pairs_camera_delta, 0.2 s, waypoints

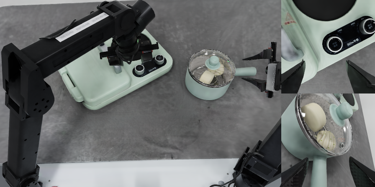R 342 -80 807, -73 -11 68, -5 -98 -22, 58. L -27 -100 787, 7 28 96, 99 -15 -3, 57. Camera 752, -1 -54 -84

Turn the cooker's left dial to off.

done
